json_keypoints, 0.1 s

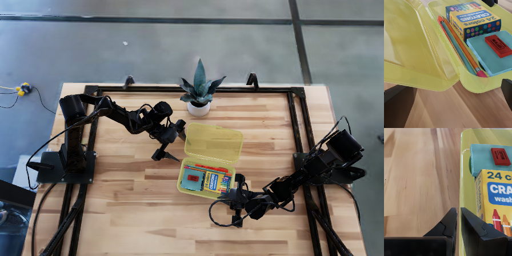R -127 -92 42, 12 83 -54, 99 -14 0, 3. L 58 51 50, -46 -75 -48, -85 53 0, 78. Camera -301 26 1046, 42 -1 -91, 0 -100 1
{"right": {"points": [-141.1, -191.3, 107.7, -138.4, -90.1, 42.4, -115.8, -93.3, 42.3]}, "left": {"points": [113.7, 140.4, 107.9, 16.4, 76.8, 50.5, 100.0, 25.1, 50.2]}}

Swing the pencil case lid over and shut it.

{"right": {"points": [-141.2, -191.3, 107.7, -137.2, -90.2, 42.4, -117.4, -93.0, 42.4]}, "left": {"points": [108.4, 140.6, 120.5, 16.5, 70.6, 63.5, 98.8, 26.2, 62.1]}}
